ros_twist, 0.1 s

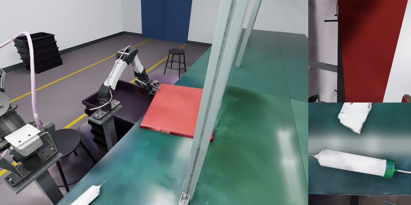R 276 -271 304, 46 1 -89, 1 -100 -1, 90. L 158 619 8, 97 -3 -22, 23 9 97, 51. Camera 673 -362 678, -40 72 -57, 87 49 1

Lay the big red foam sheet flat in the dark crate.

right_twist: {linear: {x: 0.000, y: 0.000, z: 0.000}, angular: {x: 0.00, y: 0.00, z: 0.00}}
right_gripper: {position: 0.090}
left_twist: {linear: {x: -0.006, y: 0.011, z: -0.007}, angular: {x: -0.01, y: 0.03, z: 0.03}}
left_gripper: {position: 0.012}
